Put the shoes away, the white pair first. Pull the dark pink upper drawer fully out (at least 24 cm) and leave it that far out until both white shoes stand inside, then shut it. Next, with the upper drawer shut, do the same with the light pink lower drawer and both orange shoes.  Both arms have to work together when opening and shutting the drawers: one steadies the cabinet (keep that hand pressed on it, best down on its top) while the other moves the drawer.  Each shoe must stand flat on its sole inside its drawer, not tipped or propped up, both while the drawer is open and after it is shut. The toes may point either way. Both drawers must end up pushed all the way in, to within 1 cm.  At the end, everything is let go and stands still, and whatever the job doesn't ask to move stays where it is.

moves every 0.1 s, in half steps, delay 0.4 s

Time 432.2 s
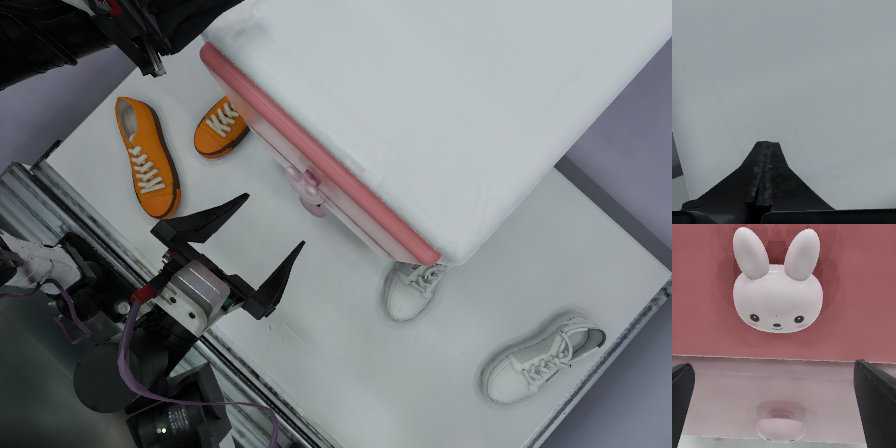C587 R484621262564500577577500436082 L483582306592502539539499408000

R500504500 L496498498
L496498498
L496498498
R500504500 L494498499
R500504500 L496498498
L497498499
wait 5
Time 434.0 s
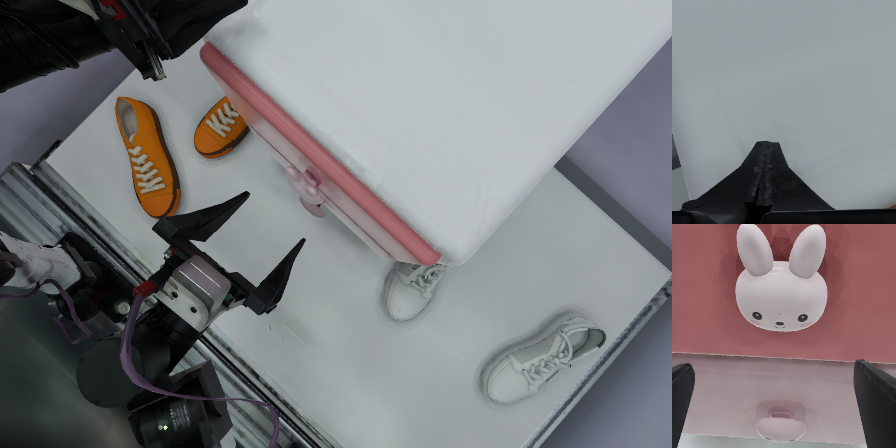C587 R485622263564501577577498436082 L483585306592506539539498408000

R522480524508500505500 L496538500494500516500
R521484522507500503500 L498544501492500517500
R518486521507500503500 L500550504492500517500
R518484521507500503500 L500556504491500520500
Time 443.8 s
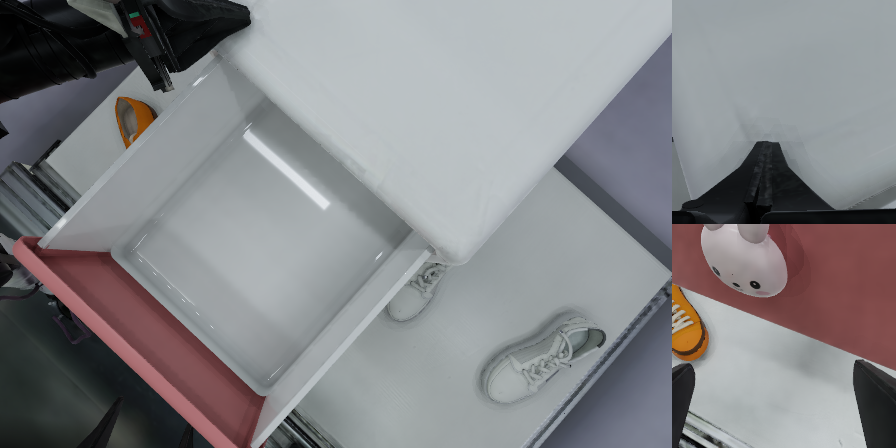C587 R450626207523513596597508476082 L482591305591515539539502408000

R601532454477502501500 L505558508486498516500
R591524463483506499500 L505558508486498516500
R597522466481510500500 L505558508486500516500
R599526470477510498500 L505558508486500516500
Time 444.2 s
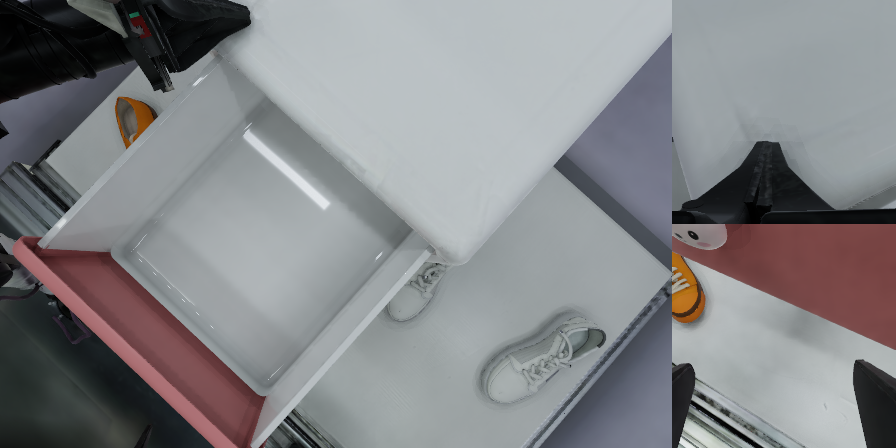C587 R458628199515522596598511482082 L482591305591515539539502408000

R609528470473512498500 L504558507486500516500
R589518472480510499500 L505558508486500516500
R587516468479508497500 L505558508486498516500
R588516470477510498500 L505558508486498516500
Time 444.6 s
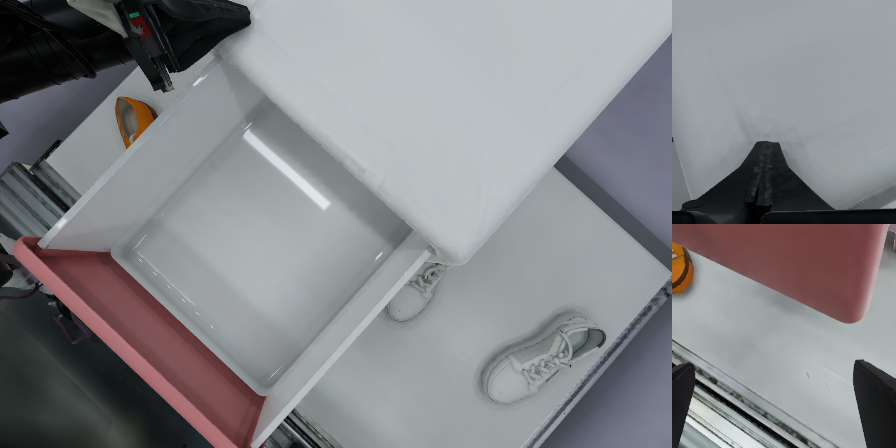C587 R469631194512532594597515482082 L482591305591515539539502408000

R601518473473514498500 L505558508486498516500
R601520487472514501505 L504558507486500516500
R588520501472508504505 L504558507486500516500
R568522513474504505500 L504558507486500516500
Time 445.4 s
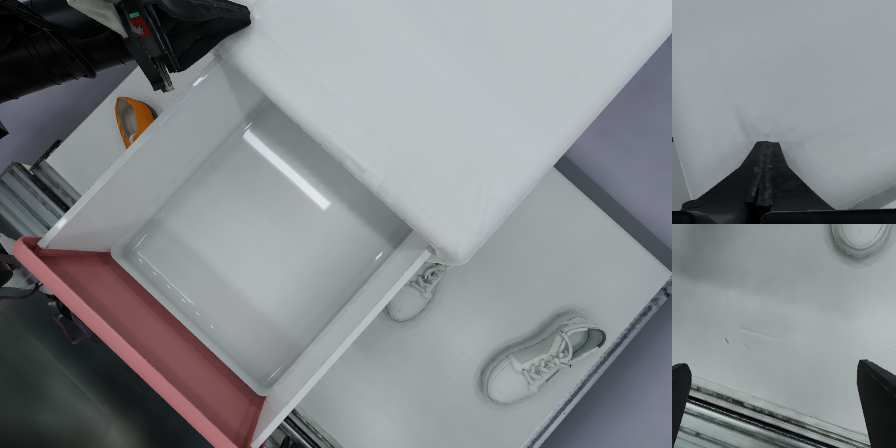C587 R499640190528557577588516456086 L482591305591515539539502408000

R540492548503496501500 L505558508486498516500
R547490551506498501500 L504558507486500516500
R564494556504502502500 L505558508486500516500
R552492545 L504558507486500516500
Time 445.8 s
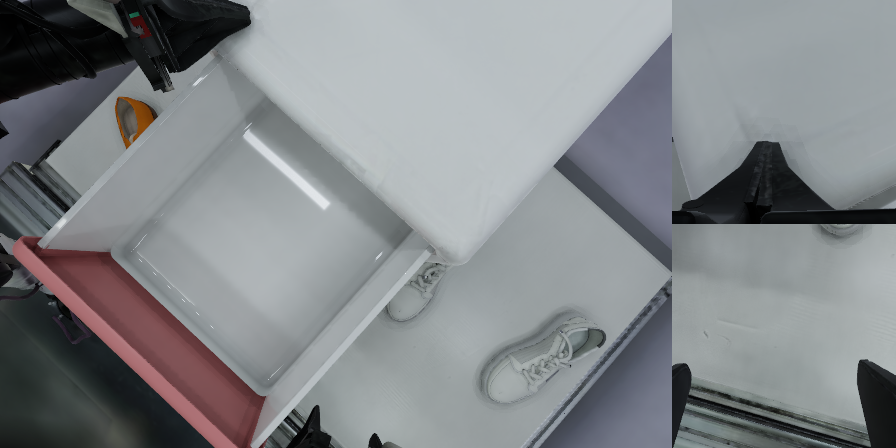C587 R506647197524570567586516452086 L482591305591515539539502408000

R551494546503500498500 L505558508486500516500
R555492548505500497500 L505558508486500516500
R568496558503502498500 L505558508486498516500
R560496545504502495500 L505558508486498516500
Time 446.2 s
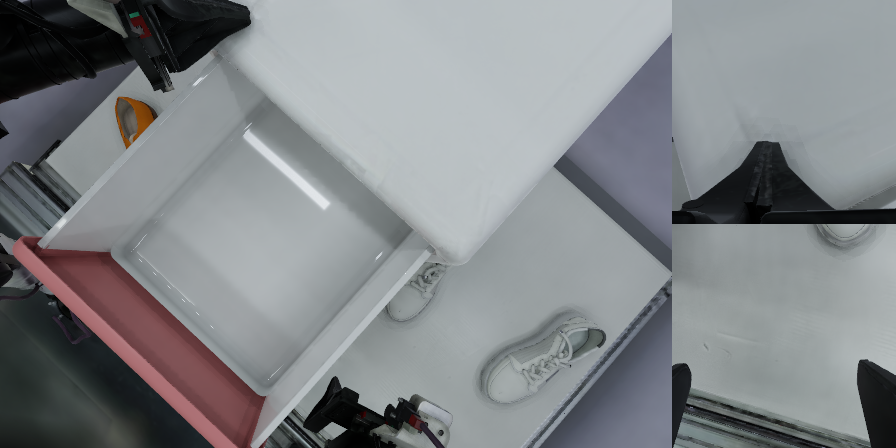C587 R512652205520575563585519451086 L482591305591515539539502408000

R557500544505502497500 L505558508486498516500
R559498543505502497500 L504558507486500516500
R572502554503502498500 L504558507486500516500
R561498544 L504558507486500516500
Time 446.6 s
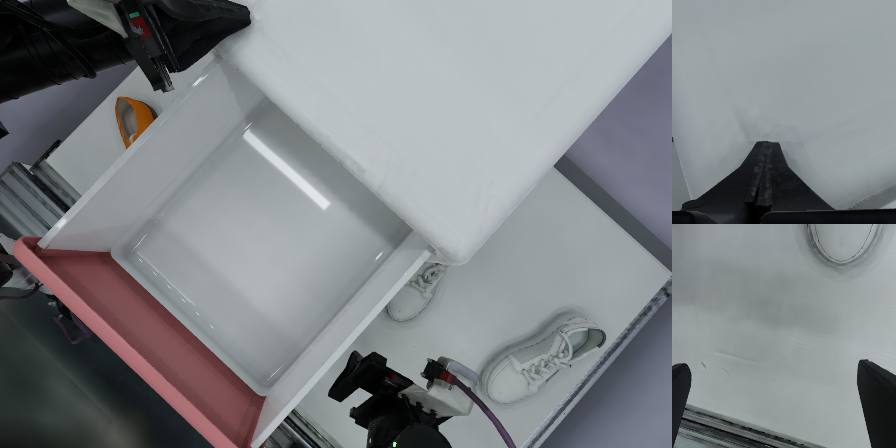C587 R519656213516578561584522450086 L482591305591515539539502408000

R559502541502502496500 L505558508486500516500
R559502541505502497500 L505558508486500516500
R573504551506502498500 L505558508486498516500
R563502538 L505558508486498516500
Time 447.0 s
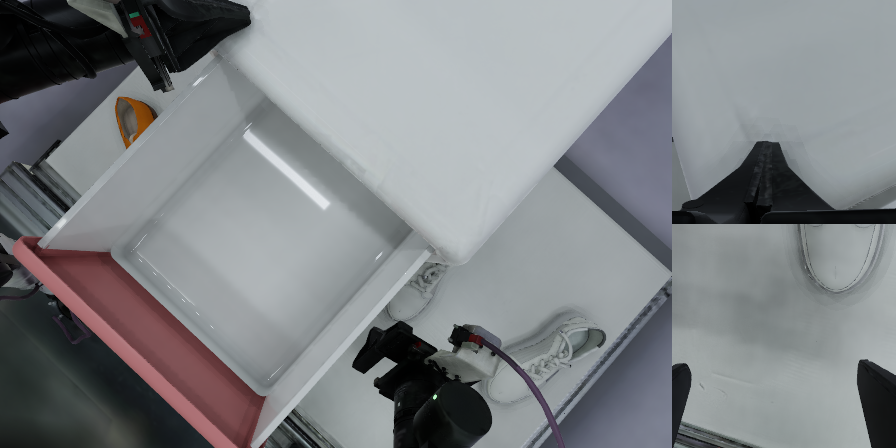C587 R526661220513580559582524448086 L482591305591515539539502408000

R561508537502502496500 L505558508486498516500
R561506539502500496500 L504558507486500516500
R575508550503502498500 L504558507486500516500
R563506536 L505558508486500516500
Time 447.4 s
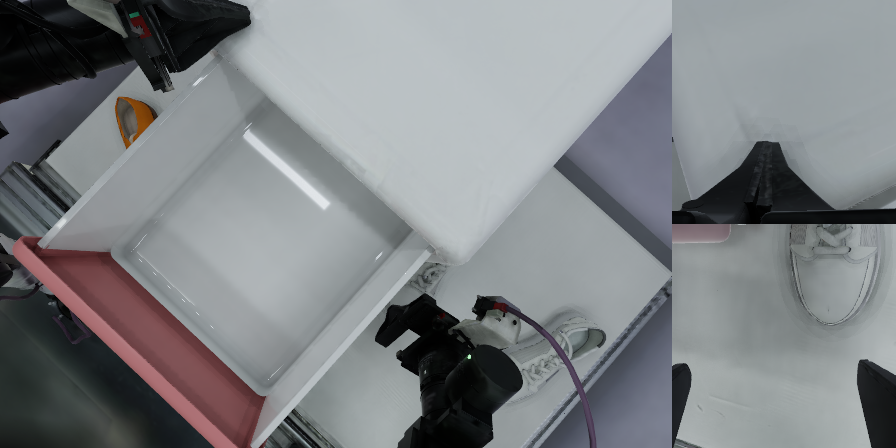C587 R534667227510581557581527447086 L482591305591515539539502408000

R560514531502502499500 L505558508486500516500
R558512532503500498500 L505558508486498516500
R567510542503500498500 L505558508486498516500
R560512531 L505558508486498516500
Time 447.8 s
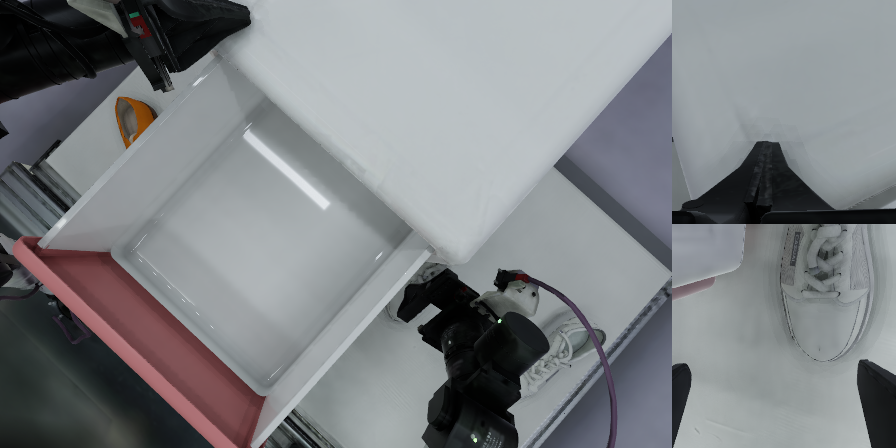C587 R541672235506582556579530447086 L482591305591515539539502408000

R553510523502502496500 L504558507486500516500
R543504515502502496500 L504558507486500516500
R545496519504502495500 L504558507486500516500
R544496517504502495500 L505558508486500516500
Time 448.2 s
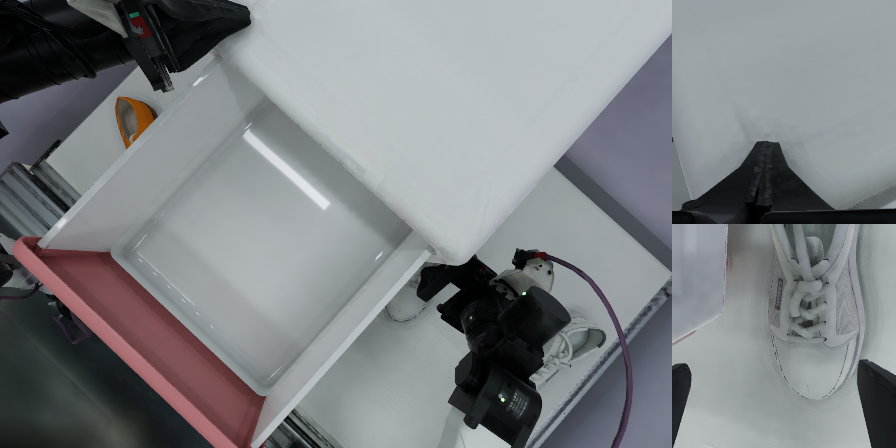C587 R548678241503583556578533446086 L482591305591515539539502408000

R540496510502502496500 L505558508486500516500
R534494505501502494500 L505558508486498516500
R533488503503502493500 L505558508486498516500
R530488502501502494500 L505558508486498516500
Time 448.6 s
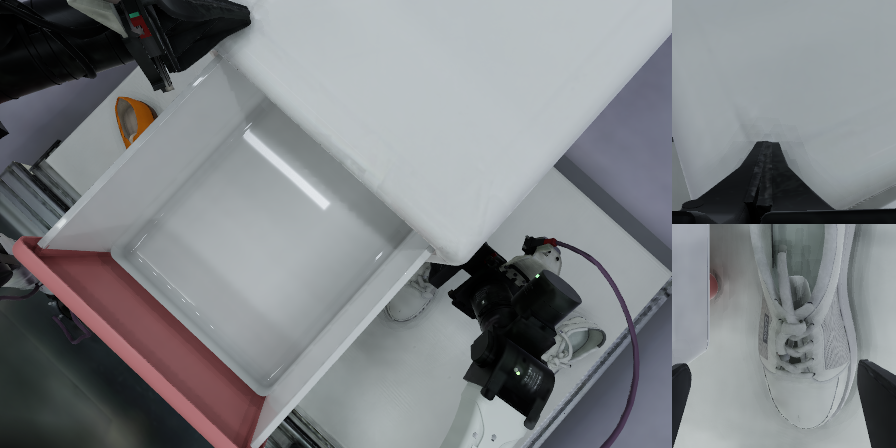C587 R552683245501583556577535446086 L482591305591515539539502408000

R530490502501502494500 L504558507486500516500
R533492503501502494500 L505558508486500516500
R526490495498502494500 L504558507486500516500
R523486492500502493500 L504558507486500516500
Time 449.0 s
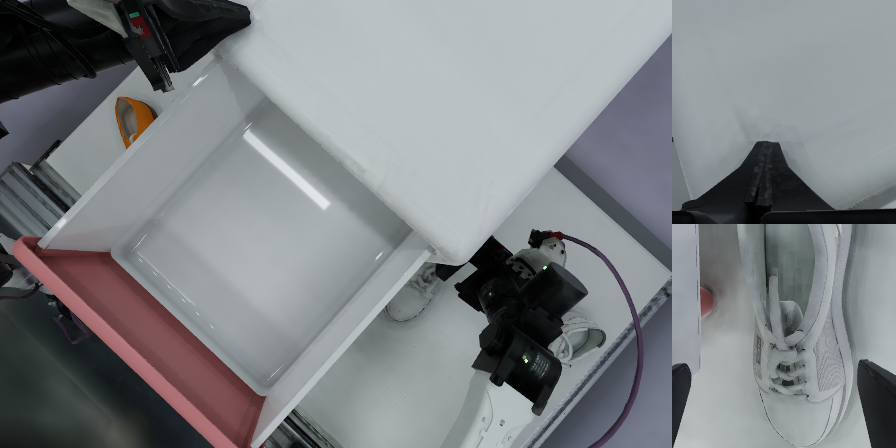C587 R555685247500583556576536446086 L482591305591515539539502408000

R520480490500502493500 L505558508486498516500
R519480488500502493500 L505558508486498516500
R519480488500502493500 L505558508486500516500
R519480488500502493500 L504558507486500516500
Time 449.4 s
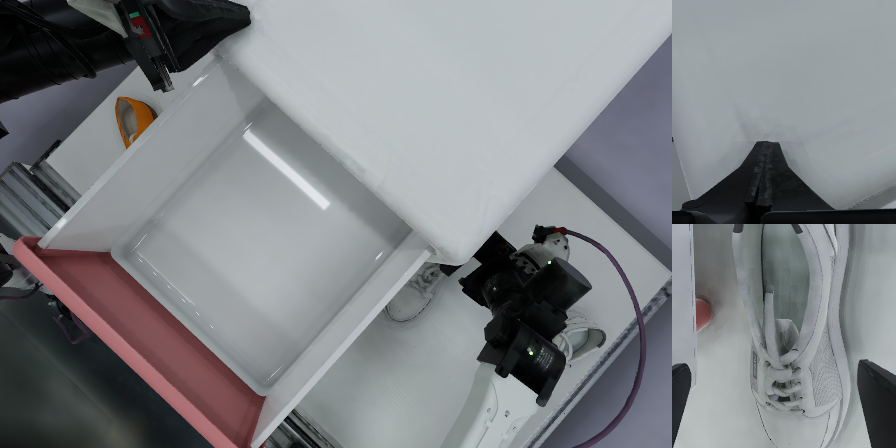C587 R557687249500583556576537446086 L482591305591515539539502408000

R517480489500502493500 L504558507486500516500
R511482491498500494500 L505558508486500516500
R505486492 L505558508486498516500
R501490494 L505558508486498516500
R500494496 L505558508486498516500
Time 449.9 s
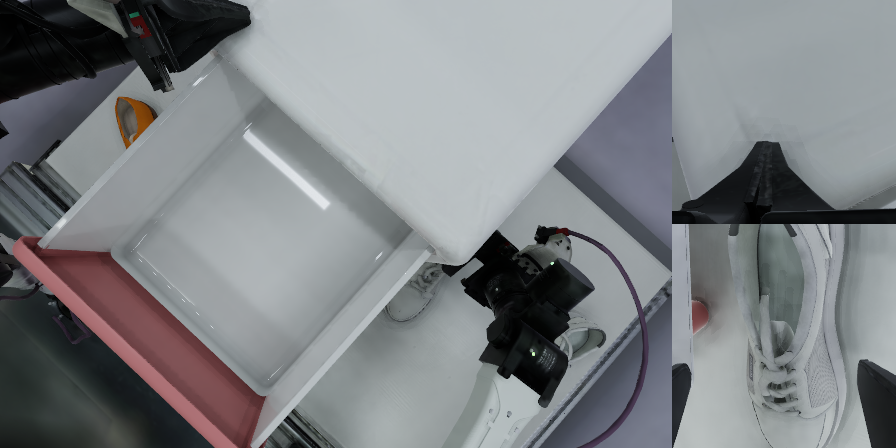C587 R558686249500582557576537446086 L482591305591515539539502408000

R499496498 L504558507486500516500
R500494500 L504558507486500516500
R499492503 L504558507486500516500
R499494503 L505558508486500516500
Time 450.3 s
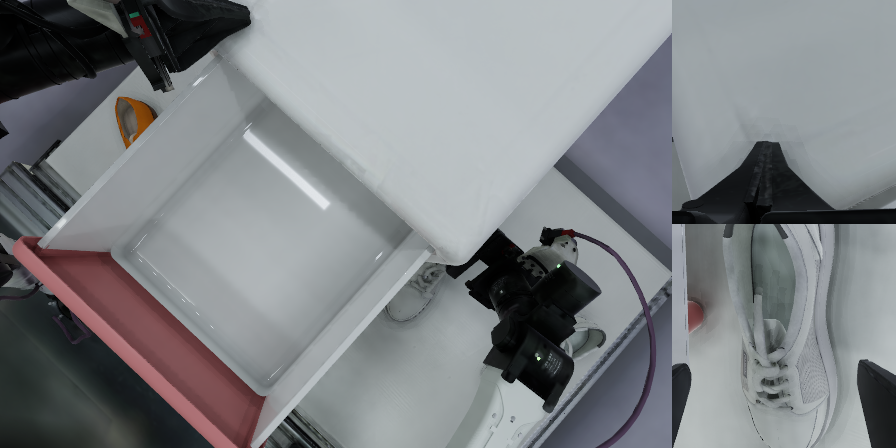C587 R559685248502583556576535446086 L482591305591515539539502408000

R499494503 L505558508486500516500
R498496501 L505558508486498516500
R498496501 L505558508486498516500
R498496501 L505558508486498516500
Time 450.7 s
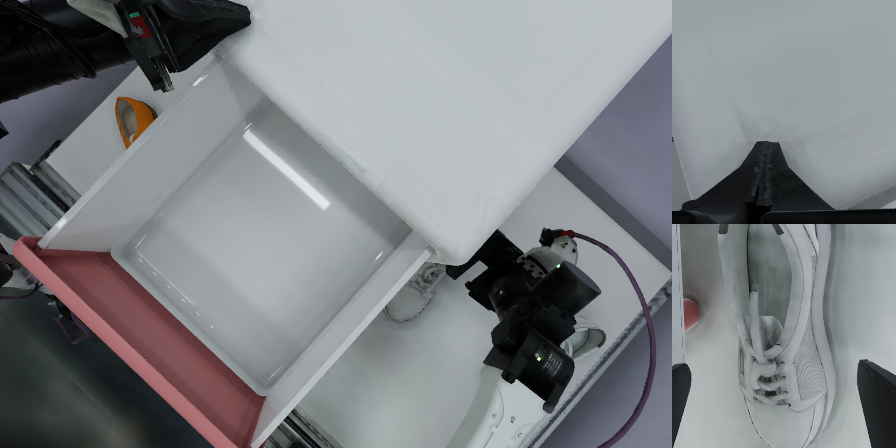C587 R559685247502583555576534445086 L482591305591515539539502408000

R498496501 L504558507486500516500
R498496501 L505558508486500516500
R498496501 L504558507486500516500
L504558507486500516500
L505558508486500516500
L505558508486498516500
L505558508486498516500
L505558508486498516500
R494530502500496514500 L504558507486500516500
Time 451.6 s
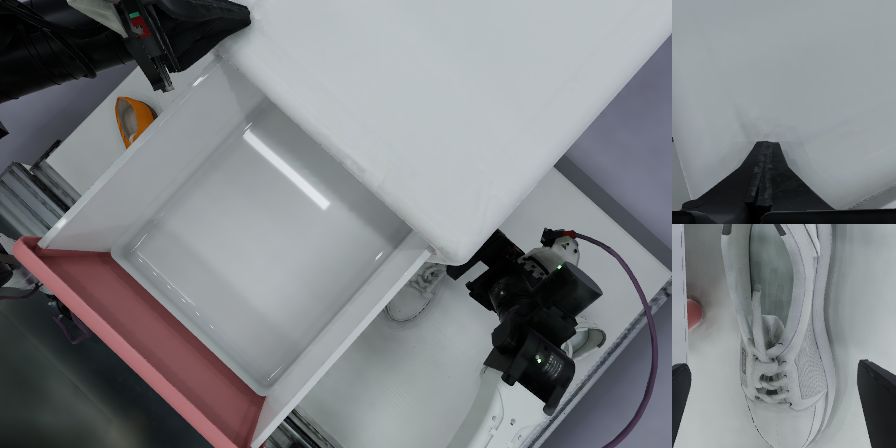C587 R559684247503583556577534446086 L482591305591515539539502408000

R488556503499492529500 L504558507486500516500
R478584507499490532500 L504558507486500516500
R473610510496490531500 L505558508486500516500
R469622511494492528500 L505558508486500516500
R472602508497494521500 L505558508486498516500
R474588514498496515500 L505558508486498516500
R475578516499498510500 L505558508486498516500
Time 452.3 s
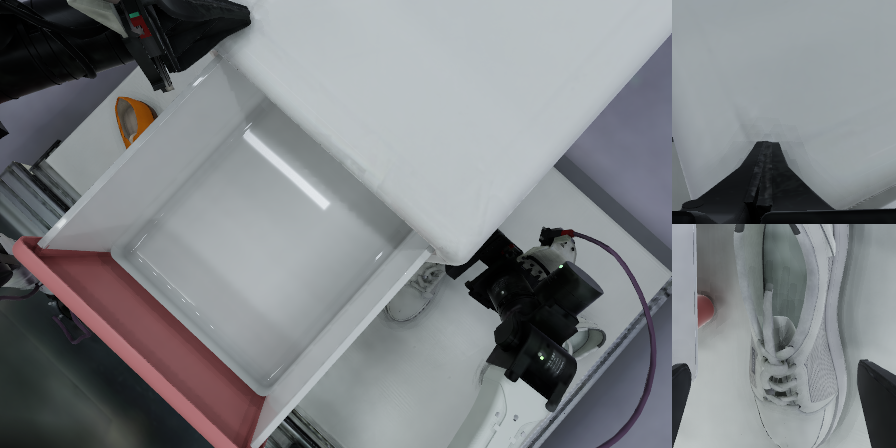C587 R558687248496582558575541448086 L482591305591515539539502408000

R476574518498498508500 L504558507486500516500
R472574516496500509500 L505558508486500516500
R475568513496500509500 L504558507486500516500
R480566510495502510500 L505558508486500516500
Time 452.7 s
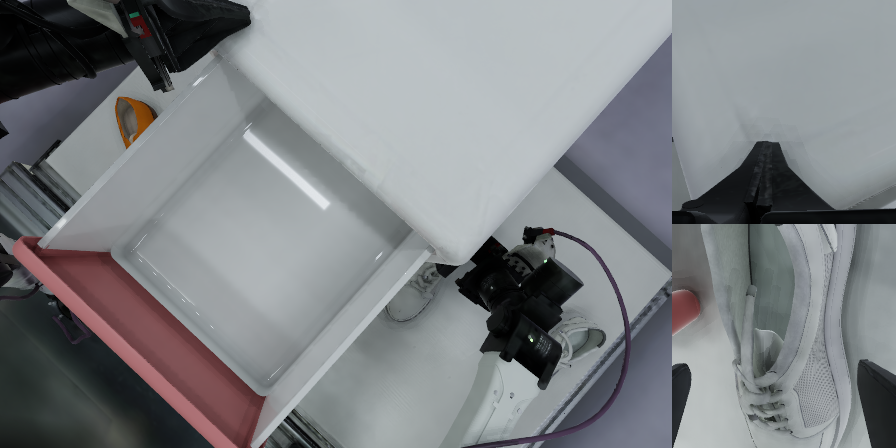C587 R555697248489582556574545449086 L482591305591515539539502408000

R483566506495502510500 L505558508486498516500
R482566505495502510500 L505558508486498516500
R478568502493502512500 L505558508486498516500
R476566503493502512500 L504558507486500516500
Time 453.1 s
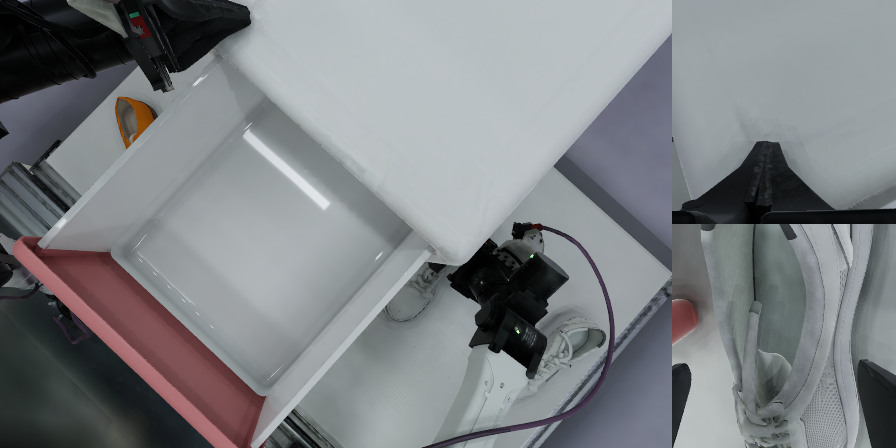C587 R553701250489581557575545451086 L482591305591515539539502408000

R481560503492502510500 L504558507486500516500
R482556502492502510500 L504558507486500516500
R485554498492502510500 L505558508486500516500
R486552497490502511500 L505558508486500516500
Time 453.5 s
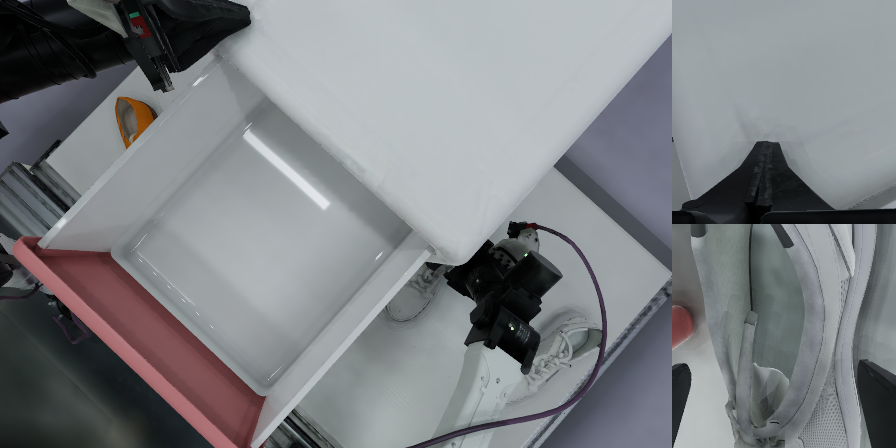C587 R552703251489581558575545451086 L482591305591515539539502408000

R487552494490502511500 L505558508486498516500
R487552494490502511500 L505558508486498516500
R487546494492502510500 L505558508486498516500
R488528496494500506500 L504558507486500516500
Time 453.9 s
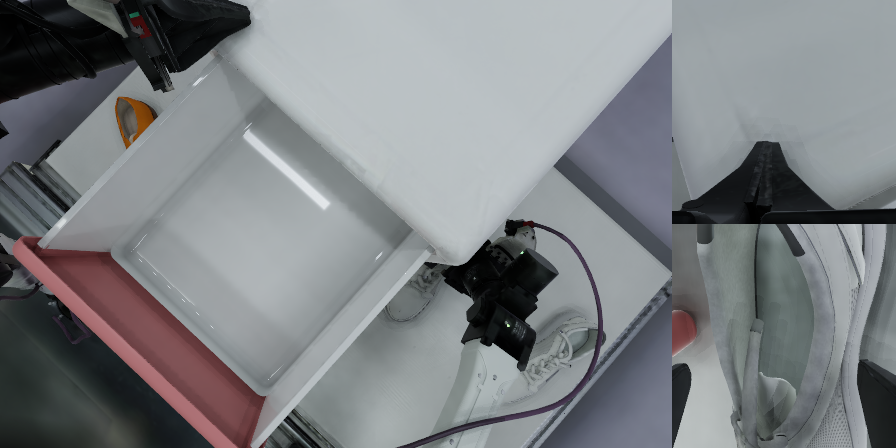C587 R552704252489580559575546452086 L482591305591515539539502408000

R490510499 L504558507486500516500
R494500502 L504558507486500516500
R494498502 L504558507486500516500
R494498502 L505558508486500516500
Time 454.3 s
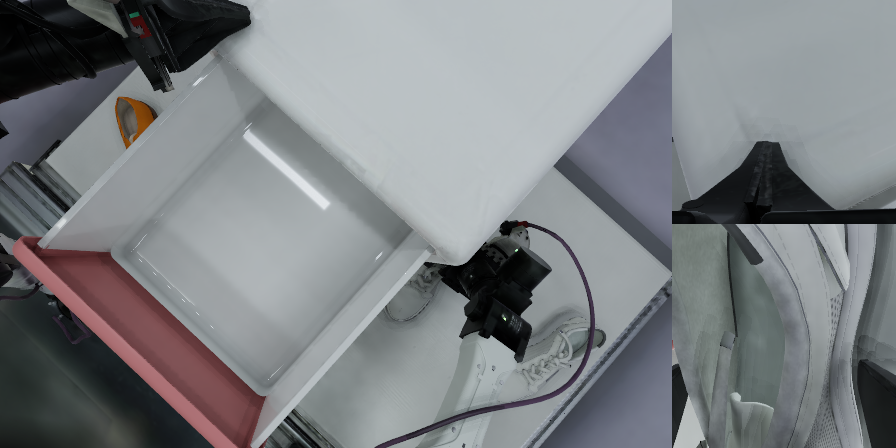C587 R551710251487582556573546449086 L482591305591515539539502408000

R494498502 L505558508486498516500
R494498502 L505558508486498516500
R494498502 L505558508486498516500
R494498502 L504558507486500516500
R494498502 L504558507486500516500
R496498500 L504558507486500516500
R497498502 L505558508486500516500
L505558508486500516500
L505558508486498516500
L505558508486498516500
L505558508486498516500
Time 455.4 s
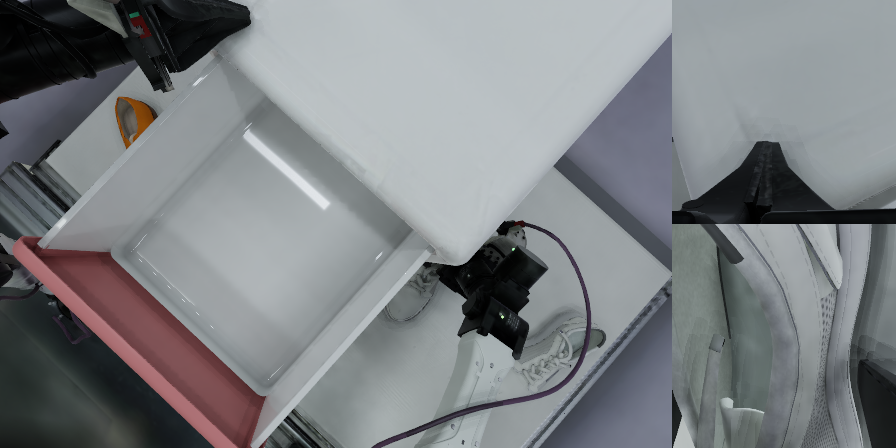C587 R550711252486582555573546449086 L482591305591515539539502408000

L505558508486500516500
L504558507486500516500
R502498499501500502460 L504558507486500516500
R502498499501500502460 L505558508486500516500
R503496498500502500460 L505558508486498516500
R503496498500502500460 L505558508486498516500
R502496499502502499460 L505558508486498516500
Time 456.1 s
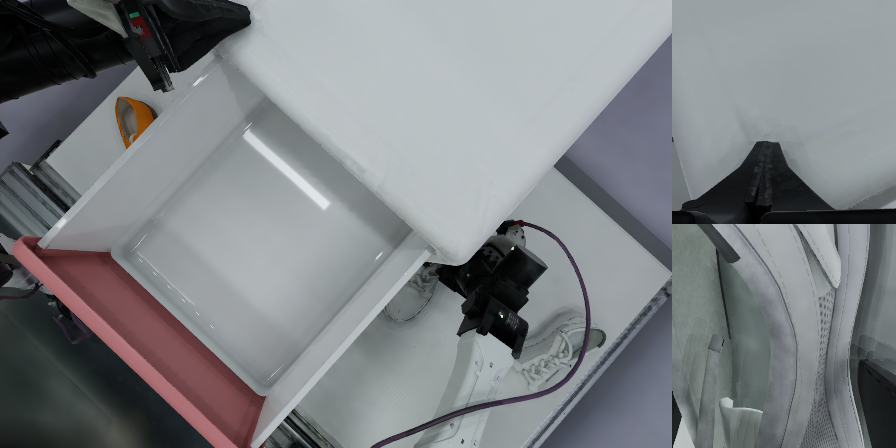C587 R550711252486582555572547449083 L482591305591515539539502408000

R517466501506502498490 L504558507486500516500
R532434501510502496490 L505558508486500516500
R540402489510500494490 L505558508486500516500
R553378478509498487460 L504558507486500516500
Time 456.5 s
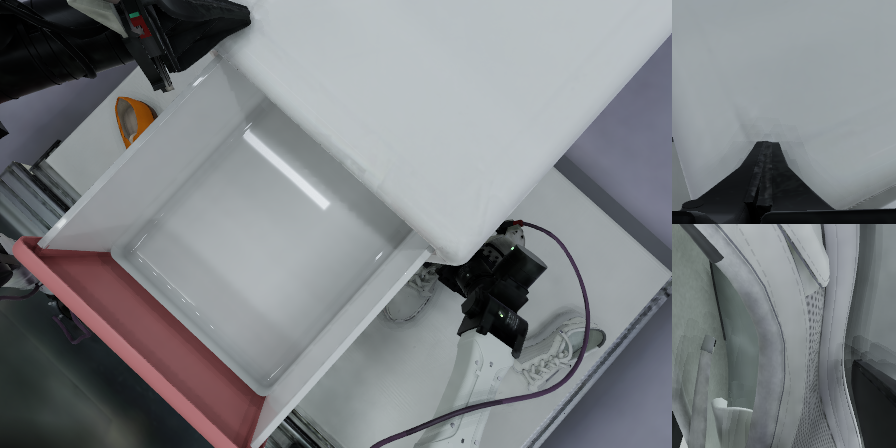C587 R550711252485582555572547449080 L482591305591515539539502408000

R539418454501496483460 L505558508486498516500
R523452440496492479460 L505558508486498516500
R509472447494492480460 L505558508486498516500
R507492460495494482490 L504558507486500516500
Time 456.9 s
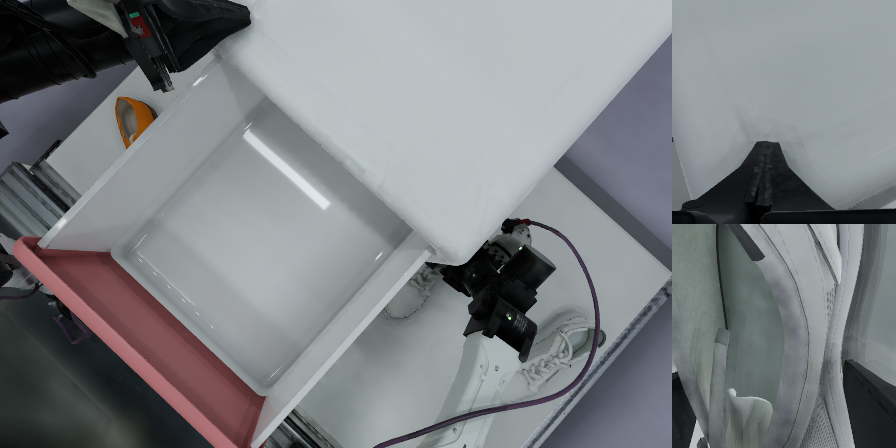C587 R551706252484581556572548450072 L482591305591515539539502408000

R517500478498498482490 L504558507486500516500
R522502486500500481490 L505558508486500516500
R526498493504500481490 L505558508486500516500
R529494501506500480490 L505558508486500516500
